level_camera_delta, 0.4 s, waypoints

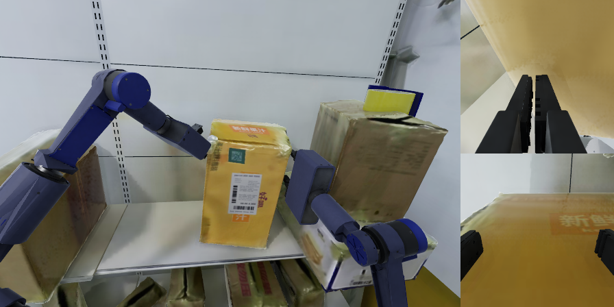R 175 262 534, -17 0 99, -5 100 -1, 73. L -63 248 549, 50 67 55, 74 0 -68, 2. Base. Head -11 24. Camera 538, 2 40 91, 100 -6 0

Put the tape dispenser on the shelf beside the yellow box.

R503449447498500495498 L455495496501500499501 B500500499 E500500
